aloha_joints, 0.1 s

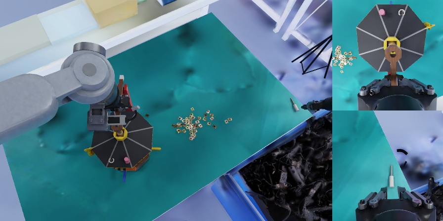R joints 48 28 -127 61 106 -27 -24, 539 -605 63, 40 2 -92, 5 -100 0, 23. L joints -57 -50 84 -104 8 -32 66, 503 116 272, 26 -2 -96, 11 99 1, 12. Camera 167 11 906, 45 -5 -89, -12 -99 0
[-0.994, -0.873, 1.469, -1.815, 0.132, -0.566, 1.150, 0.13, 0.841, 0.490, -2.222, 1.069, 1.847, -0.464, -0.415, 0.26]

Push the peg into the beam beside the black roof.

[-0.995, -0.865, 1.467, -1.831, 0.135, -0.561, 1.145, 0.00, 0.841, 0.490, -2.222, 1.069, 1.847, -0.465, -0.415, 0.26]
